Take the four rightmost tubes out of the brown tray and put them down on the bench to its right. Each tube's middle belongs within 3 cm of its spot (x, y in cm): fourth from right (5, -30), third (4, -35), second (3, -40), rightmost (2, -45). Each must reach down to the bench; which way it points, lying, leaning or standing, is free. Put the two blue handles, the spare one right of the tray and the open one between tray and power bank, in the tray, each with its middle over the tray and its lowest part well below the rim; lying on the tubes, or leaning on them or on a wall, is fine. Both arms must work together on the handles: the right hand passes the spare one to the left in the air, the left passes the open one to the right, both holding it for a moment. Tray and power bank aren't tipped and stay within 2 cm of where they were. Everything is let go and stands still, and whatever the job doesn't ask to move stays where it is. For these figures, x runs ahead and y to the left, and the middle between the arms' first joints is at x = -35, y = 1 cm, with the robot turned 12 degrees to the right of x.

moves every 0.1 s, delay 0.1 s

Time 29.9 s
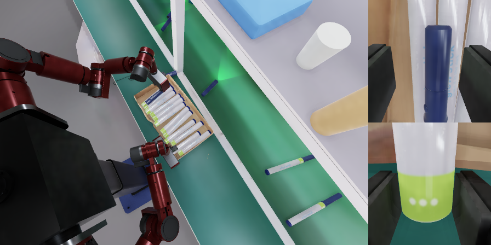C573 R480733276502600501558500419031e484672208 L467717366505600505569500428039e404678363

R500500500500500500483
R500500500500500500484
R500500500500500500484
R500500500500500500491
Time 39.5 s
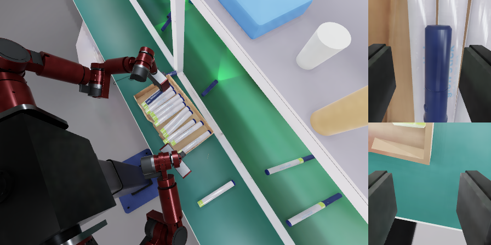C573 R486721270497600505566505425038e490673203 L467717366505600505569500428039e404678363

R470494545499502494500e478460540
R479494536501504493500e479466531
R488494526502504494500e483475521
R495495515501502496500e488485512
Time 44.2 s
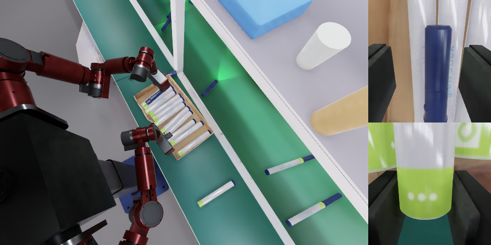C573 R475732292507600505561500421026e471661221 L467717366505600505569500428039e404678363

R500500500500500500484
R500500500500500500491
R500500500500500500491
R500494500500500500491
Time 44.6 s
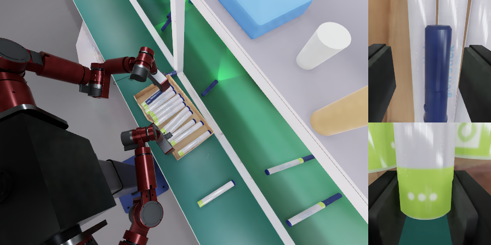C573 R475732292507600505561500421024e471661221 L467717366505600505569500428039e404678363

R500488500
R501486500
R502486499
R502487498
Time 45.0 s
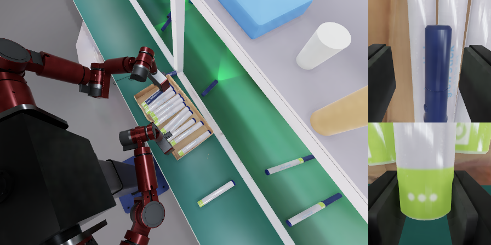C573 R475728291507600505562499421024e473660221 L467717366505600505569500428039e404678363

R503487497
R504488495
R505488494
R505489494
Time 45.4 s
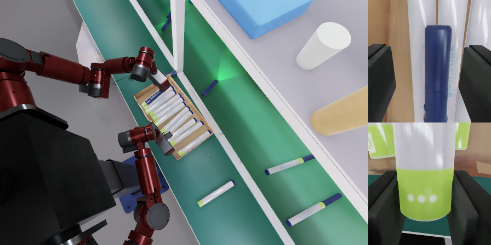C573 R476723290507600505562499421024e477660220 L467717366505600505569500428039e404678363

R505489493
R505489493
R506489493
R506489493e503507495
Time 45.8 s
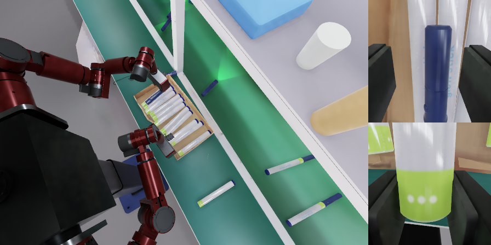C573 R478718287507600505562499421024e481660218 L467717366505600505569500428039e404678363

R506489493e502508495
R501490493
R504490492
R505489493
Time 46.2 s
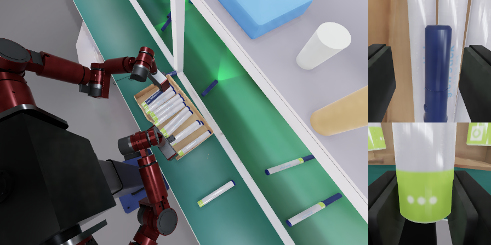C573 R479713284507600505562499421024e483662216 L467717366505600505569500428039e404678363

R505489493
R503494496
R502499499e498504499
Re496504500
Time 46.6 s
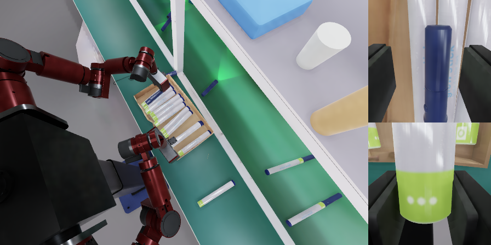C573 R481710281508600505562499421024e485662215 L467717366505600505569500428039e404678363

hold
hold
hold
hold
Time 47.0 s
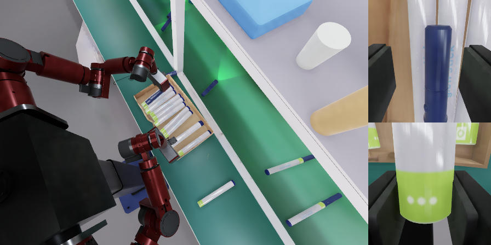C573 R481710281507600505562500421024e484663215 L467717366505600505569500428039e404678363

hold
R503502497e501505496
R510507488501499501490e504518487
R520515474503499501490e505534474
R529523459503502501490e503546462
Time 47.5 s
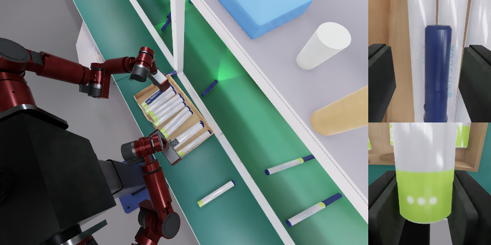C573 R485712278508599507563501422024e485668211 L467717366505600505569500428039e404678363

R535527446502505501490e498549454
R537528435501508500490e493548449
R533527431499509498490e489541450
R525522437498509498490e488531458
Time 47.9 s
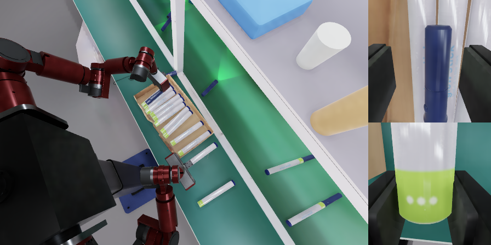C573 R500722255510599509556502417025e484686193 L467717366505600505569500428039e404678363

R515514458498506499490e491518473
R505506483e496507489
R500501496
hold
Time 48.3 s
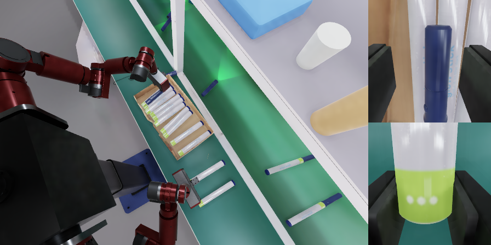C573 R506726241512599506551500414025e481693183 L467717366505600505569500428039e404678363

hold
hold
R500504500
R500507500
R500507499
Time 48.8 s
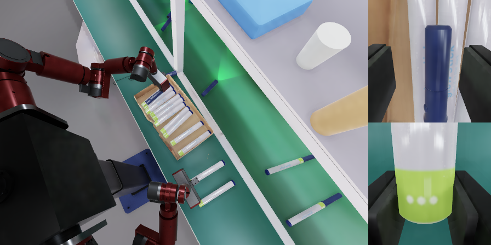C573 R506727241512599507551500414025e481694183 L467717366505600505569500428039e404678363

R500506499
R500506500
R500506500500501501490
R500505499
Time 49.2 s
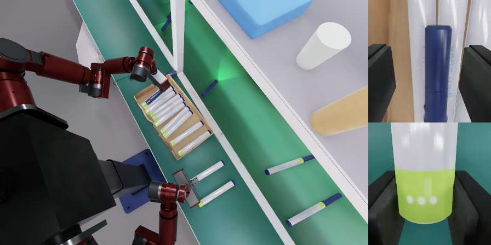C573 R506730241512599507550500414025e480694181 L467717366505600505569500428039e404678363

R500504499
R499504500
R499504500
R500504500
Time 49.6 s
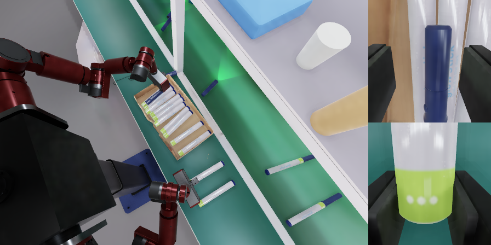C573 R506731241511599507550500413025e480695181 L467717366505600505569500428039e404678363

R500503500
R500503500
R500502500
R500502499
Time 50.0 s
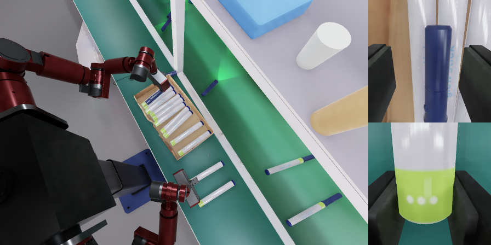C573 R506733241511599507550500413025e480695180 L467717366505600505569500428039e404678363

R500502500
R500502500
R500503500
R500503500
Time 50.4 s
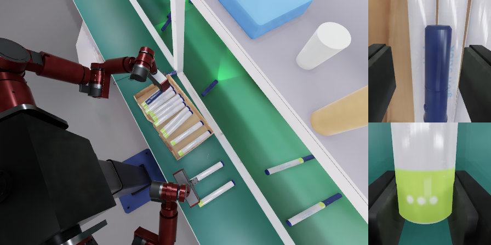C573 R506734241511599507550500413025e480695180 L467717366505600505569500428039e404678363

R500502499
R500502500
R500503500
R500503500
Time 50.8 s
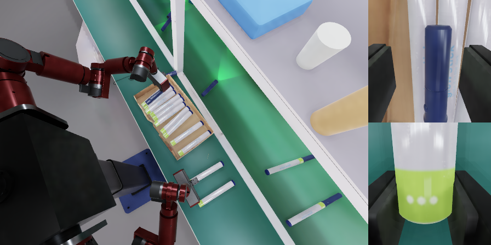C573 R506735241511599507550500413025e479695180 L467717366505600505569500428039e404678363

hold
hold
hold
hold
R500500500500500500514
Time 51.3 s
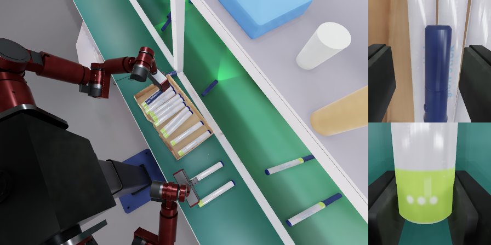C573 R506735241511599506550500413025e479696179 L467717366505600505569500428039e404678363

R500500500500500500514
R500500500500500500506
hold
hold
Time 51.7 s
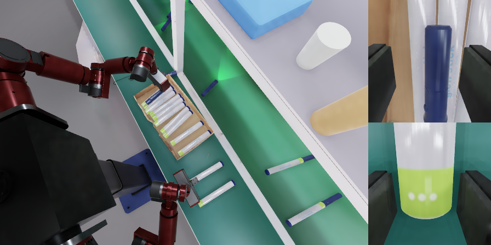C573 R506735241511599506550500413038e479695180 L467717366505600505569500428039e404678363

hold
R500494500
R500488500
R500486501
R499486502
R499486504
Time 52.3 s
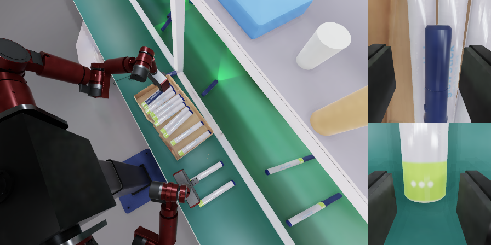C573 R506731240511599506550500413038e480695181 L467717366505600505569500428039e404678363

R499486505
R498487506
R498487508
R497488509
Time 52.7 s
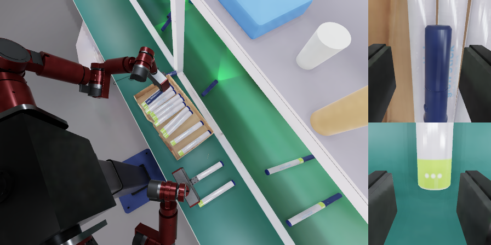C573 R505725242511599506550500413038e481693185 L467717366505600505569500428039e404678363

R497488509
R497489509
R497489509
R497488509
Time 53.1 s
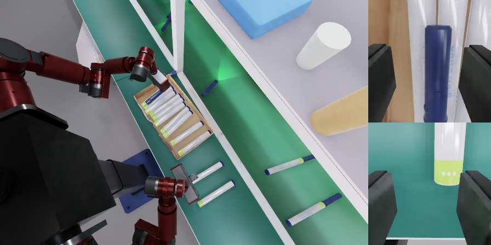C573 R504721246511599506550500413038e481690189 L467717366505600505569500428039e404678363

R497488509
R497489509
R497489509
R497488509
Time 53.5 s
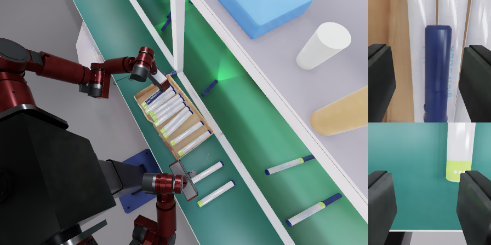C573 R502716249511599506550500413038e482687194 L467717366505600505569500428039e404678363

R497488509
R498493506
R500498502
hold
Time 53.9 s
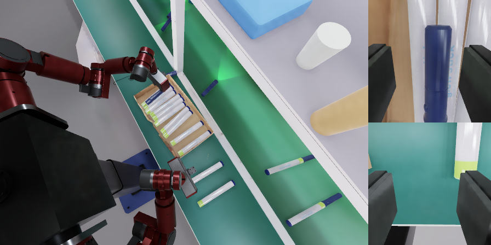C573 R501713252511599506550500413038e482685197 L467717366505600505569500428039e404678363

hold
R497500506500498500500e501498503
R490502521500494500500e502492508
R480504537500491500500e504485515
R472508546499489500500e505478521
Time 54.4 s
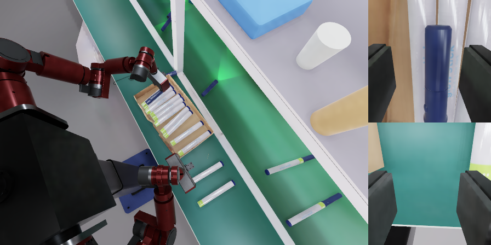C573 R498714258510599507555501416038e483682200 L467717366505600505569500428039e404678363

R469512548499489500500e504473524
R471516545498492500500e503469525
R478518539498497500500e500467526
R488517533499501498500e498467524
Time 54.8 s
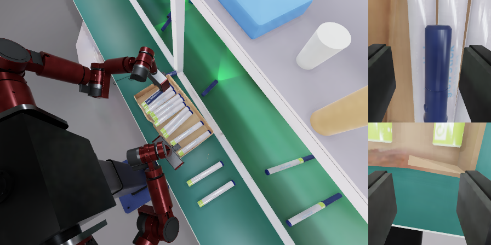C573 R484720278507600507565500424038e484671209 L467717366505600505569500428039e404678363

R498514528500504498500e496469521
R507509524501506497500e494474518
R510504519502507497500e494480513
R507500512502505498500e496488508
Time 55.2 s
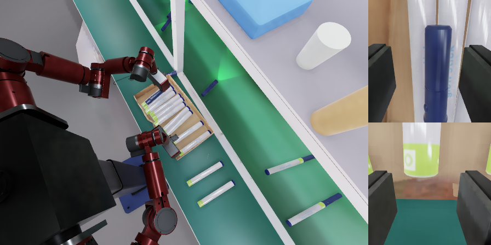C573 R483726289510599507560500420038e482660217 L467717366505600505569500428039e404678363

R504499504e499495503
hold
hold
hold
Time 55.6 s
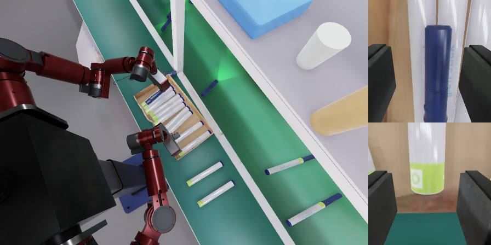C573 R485726291511599508558500418038e482658218 L467717366505600505569500428039e404678363

hold
R500503500
R500507500
R500508500499499500500
R499506500
R499505500e492507500
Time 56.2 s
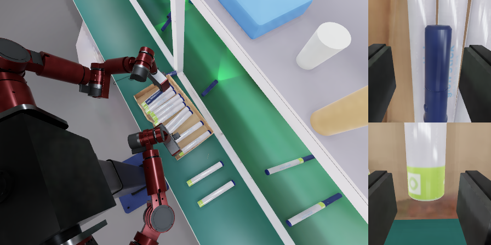C573 R485729291511599508558500419038e480659218 L467717366505600505569500428039e404678363

R501505500e492508500
R498506501
R499505501
R500504500
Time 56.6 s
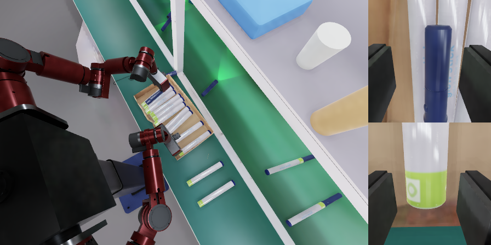C573 R485731291511599507558500419038e478660219 L467717366505600505569500428039e404678363

R500504500
R500503500
R500502501
R501502501
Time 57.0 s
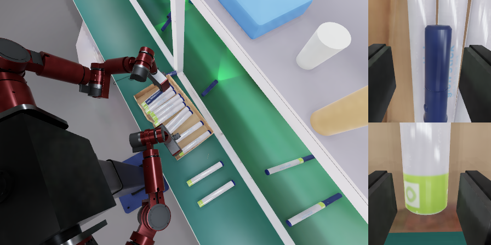C573 R485732291511599507558500419038e477661219 L467717366505600505569500428039e404678363

R501502501
R501502500
R500502500
R500503501
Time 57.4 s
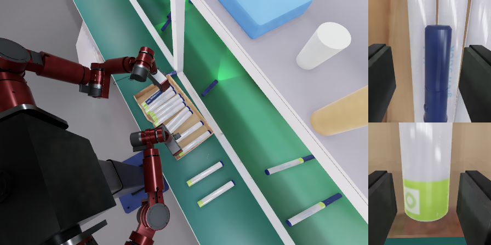C573 R486733292511599507558500419038e476661219 L467717366505600505569500428039e404678363

R501503501
R500502500
R500502500
R501502501
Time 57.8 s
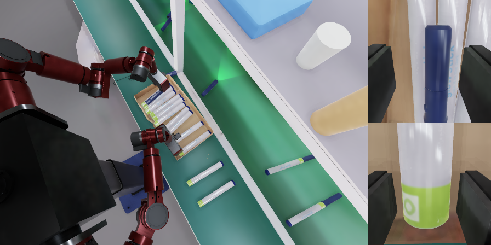C573 R486734292511599507558500419038e476661220 L467717366505600505569500428039e404678363

R501502501
hold
hold
hold
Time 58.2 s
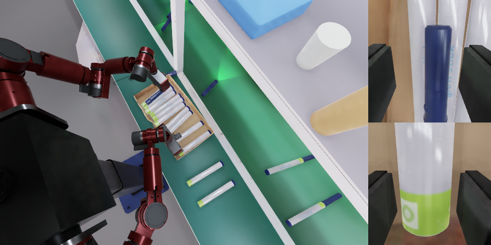C573 R487734292511599507558499419038e475660220 L467717366505600505569500428039e404678363

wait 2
R500501500500500499491
R500501500500500499491
R499500500500500500483
R500500500500500500483
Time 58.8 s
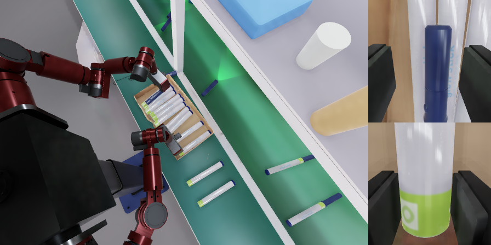C573 R486734292512599507558499419028e475661220 L467717366505600505569500428039e404678363

R500500500500500500484
R500500500500500500484
R500500500500500500491
R500500500500500500491
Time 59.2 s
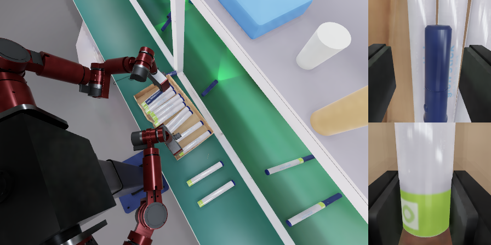C573 R486734292512599507558499419025e475661220 L467717366505600505569500428039e404678363

R500494500500500500491
R500489500
R501487500
R501487500
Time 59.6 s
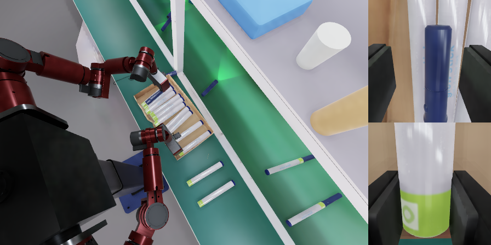C573 R486732292511599507559499419025e476660220 L467717366505600505569500428039e404678363

R501486501
R500486501
R500487500
R501487500
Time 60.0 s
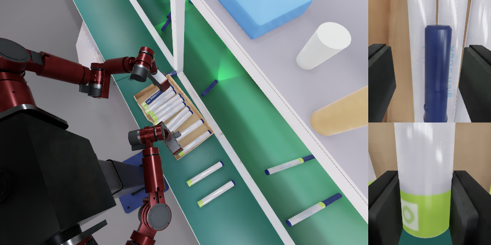C573 R486726292512599507559499419025e478658220 L467717366505600505569500428039e404678363

R501486500
R500486501e500500500
R500487501e498500501
R498488501
